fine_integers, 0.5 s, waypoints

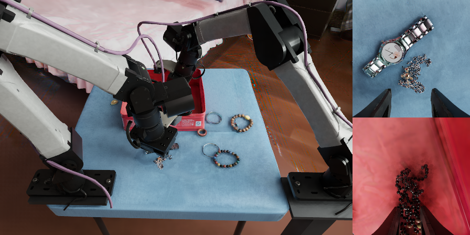R 378 75 17, 10 30 -95, 94 -34 -1, 20. L 87 108 47, 15 -9 -98, -45 -89 2, 38. Camera -314 47 557, 72 3 -70, 2 -100 -1
37819,7550,1671,-23920,-16817,-3837,1964,8704,10845,4652,29926,-7026,2637,3800

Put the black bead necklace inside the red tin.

37816,7536,1674,-23931,-16811,-3829,566,9150,10812,4758,29991,-6937,3162,3848
